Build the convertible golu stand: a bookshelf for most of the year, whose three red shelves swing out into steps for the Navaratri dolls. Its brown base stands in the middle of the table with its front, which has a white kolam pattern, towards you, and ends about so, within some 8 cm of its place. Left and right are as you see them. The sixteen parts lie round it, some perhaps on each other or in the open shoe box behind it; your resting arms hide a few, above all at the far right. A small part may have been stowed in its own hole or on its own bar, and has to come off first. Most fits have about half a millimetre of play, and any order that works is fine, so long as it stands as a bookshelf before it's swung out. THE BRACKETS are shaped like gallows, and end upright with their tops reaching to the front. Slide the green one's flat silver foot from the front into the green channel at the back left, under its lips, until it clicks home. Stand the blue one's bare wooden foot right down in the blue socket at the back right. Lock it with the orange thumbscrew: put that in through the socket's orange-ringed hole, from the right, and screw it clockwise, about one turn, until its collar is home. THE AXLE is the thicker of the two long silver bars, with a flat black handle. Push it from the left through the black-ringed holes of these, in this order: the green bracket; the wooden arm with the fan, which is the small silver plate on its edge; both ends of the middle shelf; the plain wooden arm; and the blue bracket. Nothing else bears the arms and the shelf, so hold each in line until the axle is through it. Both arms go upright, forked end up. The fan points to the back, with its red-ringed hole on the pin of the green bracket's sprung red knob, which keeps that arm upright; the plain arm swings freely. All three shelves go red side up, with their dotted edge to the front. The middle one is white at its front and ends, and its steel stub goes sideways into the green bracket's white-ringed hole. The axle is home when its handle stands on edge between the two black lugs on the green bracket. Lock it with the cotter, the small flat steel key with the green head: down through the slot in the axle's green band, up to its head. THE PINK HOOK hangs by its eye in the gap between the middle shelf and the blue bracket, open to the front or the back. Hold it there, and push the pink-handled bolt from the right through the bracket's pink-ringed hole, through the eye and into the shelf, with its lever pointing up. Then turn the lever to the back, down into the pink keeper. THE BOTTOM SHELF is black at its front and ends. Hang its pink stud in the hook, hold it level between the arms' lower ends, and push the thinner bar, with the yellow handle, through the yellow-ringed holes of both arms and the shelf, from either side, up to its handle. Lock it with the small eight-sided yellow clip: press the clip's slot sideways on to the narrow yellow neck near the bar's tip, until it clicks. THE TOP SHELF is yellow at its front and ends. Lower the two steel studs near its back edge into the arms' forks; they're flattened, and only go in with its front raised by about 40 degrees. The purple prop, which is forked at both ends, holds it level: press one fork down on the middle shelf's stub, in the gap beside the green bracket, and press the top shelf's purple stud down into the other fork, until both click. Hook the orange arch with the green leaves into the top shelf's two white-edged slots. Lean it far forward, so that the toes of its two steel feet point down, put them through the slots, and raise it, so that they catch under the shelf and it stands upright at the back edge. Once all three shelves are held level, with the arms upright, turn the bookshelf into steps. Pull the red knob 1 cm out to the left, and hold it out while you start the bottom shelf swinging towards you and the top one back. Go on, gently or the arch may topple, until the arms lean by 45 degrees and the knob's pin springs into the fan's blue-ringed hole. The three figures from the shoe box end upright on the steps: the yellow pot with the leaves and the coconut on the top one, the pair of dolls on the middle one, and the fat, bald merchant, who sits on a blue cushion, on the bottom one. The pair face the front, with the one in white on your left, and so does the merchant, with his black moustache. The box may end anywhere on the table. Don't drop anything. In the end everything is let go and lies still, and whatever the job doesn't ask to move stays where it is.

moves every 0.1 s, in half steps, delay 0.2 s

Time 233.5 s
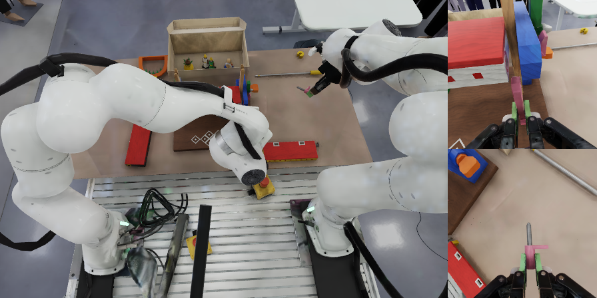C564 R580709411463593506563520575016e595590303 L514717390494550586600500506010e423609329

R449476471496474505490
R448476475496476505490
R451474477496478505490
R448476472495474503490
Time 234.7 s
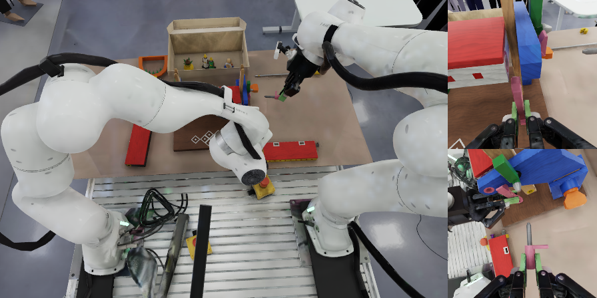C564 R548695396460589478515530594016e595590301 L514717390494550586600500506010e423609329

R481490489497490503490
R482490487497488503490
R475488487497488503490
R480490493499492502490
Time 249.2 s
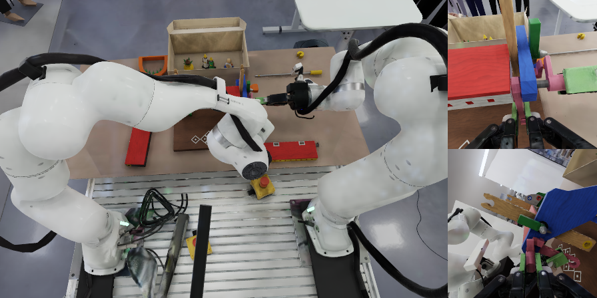C564 R526689388400499494496585552017e594592323 L514708390495552585600499507010e420605324

R502498501570502504490
R502498501570500504490
R502498501569500505490
R502498501539500504490
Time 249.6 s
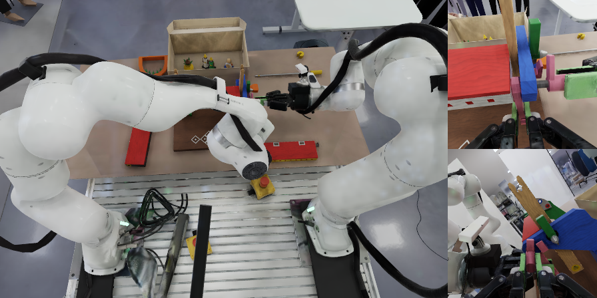C564 R526689388400499495495547588016e594592323 L514708390495552585600499507010e420605324

R502498501509500502490
hold
hold
hold
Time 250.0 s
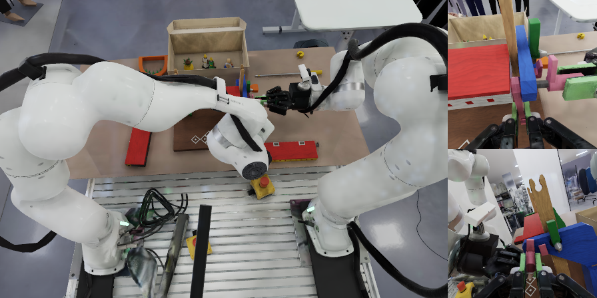C564 R526689388400499495495525597016e594592323 L514708390495552585600499506010e420605324

R494498501
R490498499
R484498500500500503490
R484498500
R484500500
R484500500
R487500500
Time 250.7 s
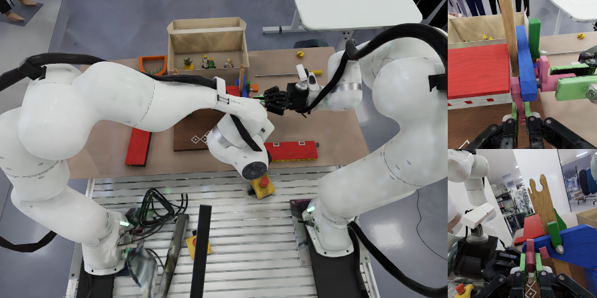C564 R523689388400499495494526597016e593592324 L514708390495552585600499506010e420605324

R493500499
hold
hold
hold
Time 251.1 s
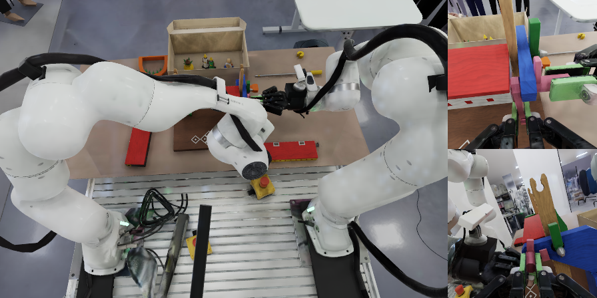C564 R522689388400498495494525597016e593592324 L514708390495552585600499507010e420605324

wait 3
R497500500469500500490
R497500500439500498490
R497500500429498498490
R497500500427498497490
R498500499427496497490
R497500497430496496490
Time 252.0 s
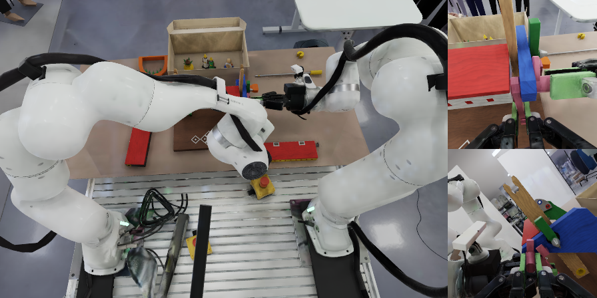C564 R522689388400498495495563577016e593592324 L514708390495552585600499507010e420605324

R497500497433496496490
R497500497434498497490
R497500497443498497490
R497500497450498497490
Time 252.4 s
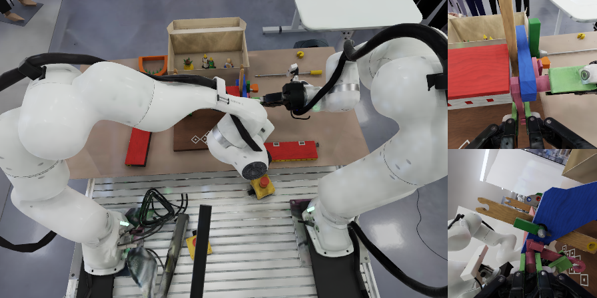C564 R522689388400497495496594535016e593592324 L514708390495552585600499507010e420605324

R497500497460498498490
R497500497466498497490
R497500497480498499490
R497500497
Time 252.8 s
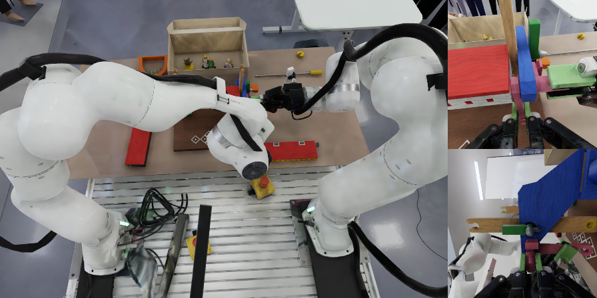C564 R522689389400497495497600501017e593592324 L514708390495552585600499507010e420605324

R497502497
R497502497
R497502497
R497502497
R497502497
R497500497
R498500499
R500498500
R500498500500500500514 L500500500500500500514
R500498500500500500512 L500500500500500500514
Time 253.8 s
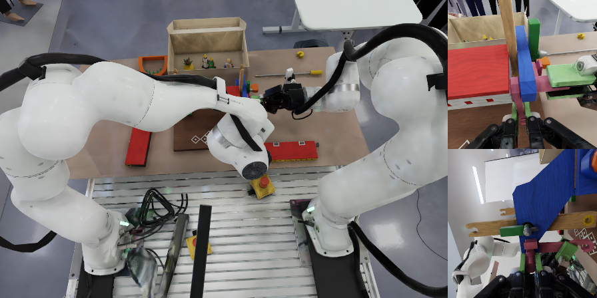C564 R522689389400497495497600496017e593592324 L514708390495552585600499506010e420605324

R500498500500500500512 L500500500500500500514
L496496502500498500506
R504500501 L497496500
hold
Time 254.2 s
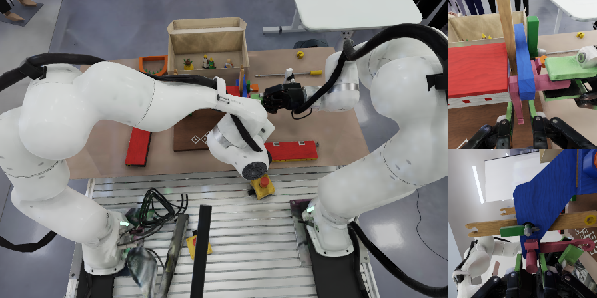C564 R522689388400497494497600496029e593592324 L514709389495553585600499506024e420605324

hold
hold
hold
hold
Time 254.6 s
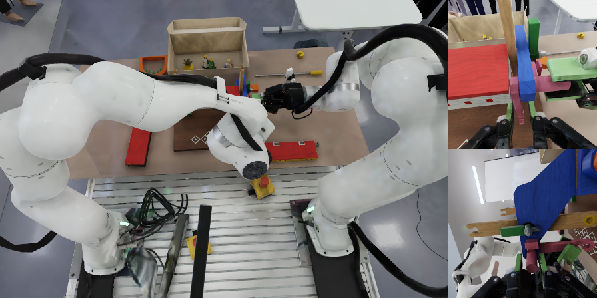C564 R522689389400497495497600496029e593592324 L514708389495553585600499507024e420605324

hold
R530500502 L502484476
R560500503 L503468450
R550498503 L502472457
R536464501501500496500 L500468450500500503500
R530434502503500487500 L502466439496502505500
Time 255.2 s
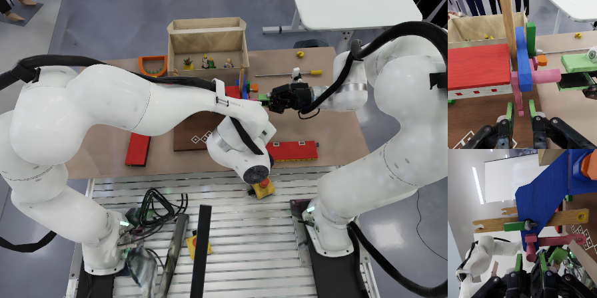C564 R530689389400497496498600496029e595592322 L514704383495553585600499506024e418603320

R546398504504504480504 L477432434495502509500
R544392497501504480500 L449414449495502512500
R529398496501502480506 L425420484492502509500
R531400503501502480500 L424424497491504508500
